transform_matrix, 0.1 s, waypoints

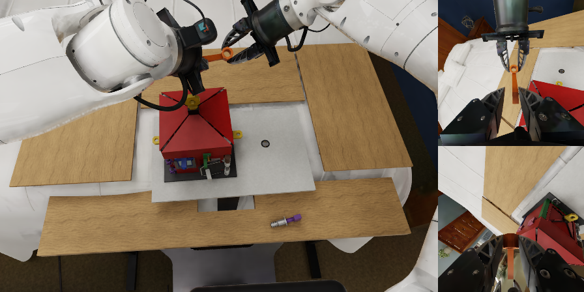R 554 -6 268, 10 71 -70, -78 -38 -50, 26. L 493 57 322, 63 -34 -70, -77 -39 -50, 25. Camera 89 34 735, 44 -2 -90, -4 -100 0
right matrix: 0.621 -0.777 0.103 0.554 -0.596 -0.383 0.705 -0.006 -0.509 -0.499 -0.701 0.268; gripper: 0.026
left matrix: 0.101 -0.772 0.627 0.493 -0.856 -0.388 -0.341 0.057 0.507 -0.502 -0.700 0.322; gripper: 0.025

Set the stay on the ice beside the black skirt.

right matrix: 0.614 -0.783 0.103 0.554 -0.601 -0.378 0.704 -0.006 -0.512 -0.494 -0.703 0.268; gripper: 0.000
left matrix: 0.099 -0.773 0.627 0.486 -0.853 -0.391 -0.347 0.058 0.513 -0.500 -0.697 0.328
